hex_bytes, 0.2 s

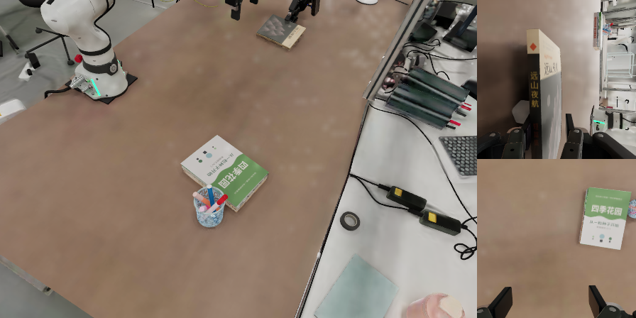R 41 378 732, -1 100 5, -52 4 -86, 88. L 308 790 1453, -52 36 -77, -22 -93 -29, 40. Camera 848, 5 81 58, 100 -7 0

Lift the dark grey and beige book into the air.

80D6E79729BE7C37AE1237F97F07F581280A815FEE
